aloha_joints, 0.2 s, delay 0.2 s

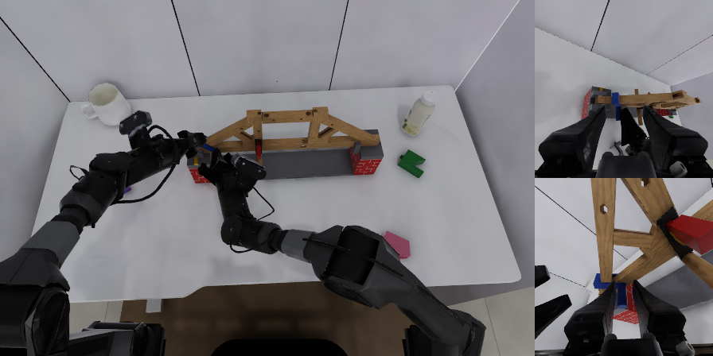R joints 65 139 -93 69 -50 0, 401 149 127, 93 28 -22, 3 -69 -72, 26. L joints -2 84 -49 -72 26 44, 391 209 203, 68 -43 -59, 0 -81 59, 59. Camera -5 23 834, 44 2 -90, 1 -100 -2
[-0.034, 1.464, -0.853, -1.262, 0.455, 0.760, 0.59, 1.138, 2.422, -1.626, 1.208, -0.868, 0.005, 0.26]

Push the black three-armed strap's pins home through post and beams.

[-0.022, 1.269, -0.889, -0.761, 0.626, 0.422, 0.60, 1.157, 2.423, -1.612, 1.191, -0.843, 0.022, 0.26]
